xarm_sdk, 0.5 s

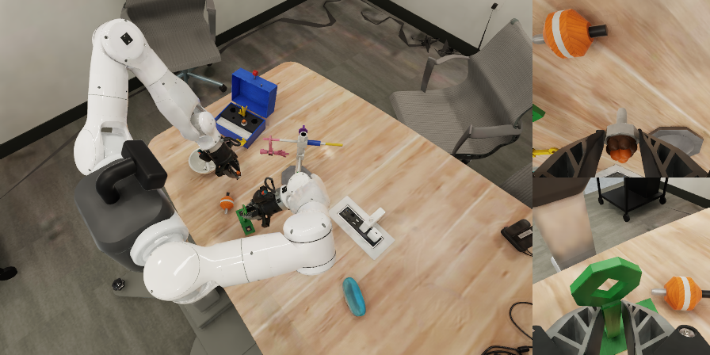R 260 -43 131, -67 43 -60, 56 83 -5, 14. L 333 108 141, 25 -39 -88, 74 66 -9, 26. Camera 44 -447 1146, 31 41 -86, 79 -61 0
right.set_servo_cartesian([260.5, -42.7, 131.3, -175.7, -52.7, 142.2])
right.set_gripper_position(144)
left.set_servo_cartesian([332.8, 108.3, 141.4, -174.4, 27.3, 134.3])
left.set_gripper_position(269)

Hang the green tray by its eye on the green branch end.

right.set_servo_cartesian([260.4, -42.6, 131.3, -175.7, -52.6, 142.4])
right.set_gripper_position(74)
left.set_servo_cartesian([300.7, 48.3, 138.7, -173.9, 29.1, 120.8])
left.set_gripper_position(201)
